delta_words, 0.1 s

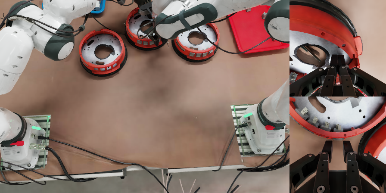R 68 1008 648, -1 100 0, 89 0 46, 22. L 27 1038 821, 39 92 -8, 26 -3 96, 0. Camera 1085, 0 94 34, 100 0 0

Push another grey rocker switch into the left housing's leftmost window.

R right 13 up 44 near 20 tipaway 0 open 15 L left 7 down 28 near 10 tipnear 1 cw 1 tipleft 1 close 1
